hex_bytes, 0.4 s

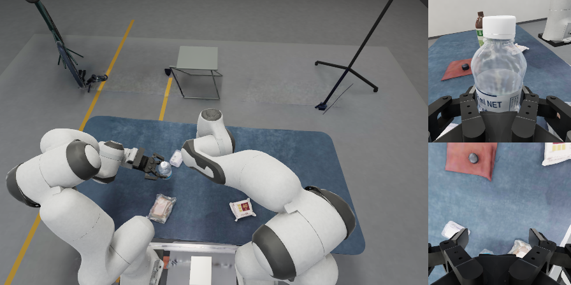R -23 908 507, -9 100 0, 17 2 -99, 85. L -210 1027 516, 92 37 -15, -21 12 -97, 51. Camera 1162, 2 83 56, 100 -3 0

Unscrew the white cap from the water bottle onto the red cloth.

30672B9217F68B080601669C82782C7F386D79BA53
